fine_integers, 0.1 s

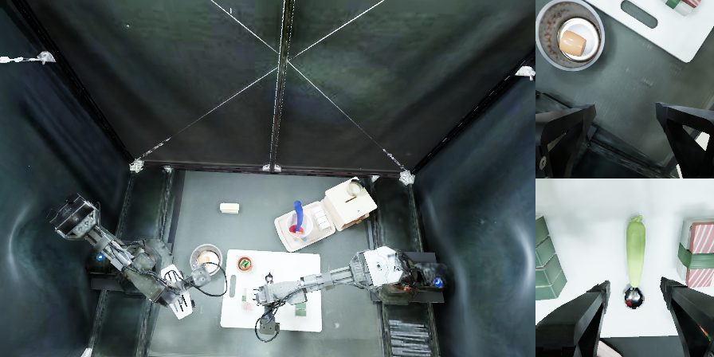R -97 -4 76, 1 -1 -100, 4 100 -1, 45. L -102 267 174, 9 -16 -98, -87 -49 0, 58. Camera -189 37 1257, 42 -2 -91, 3 -100 3
-9695,-426,7604,704,31354,-120,4547,-10194,26691,17352,26243,-15372,2379,5842

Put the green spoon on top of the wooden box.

-9307,-139,6943,804,31391,8,4508,-10197,26686,17360,26246,-15365,2382,5858
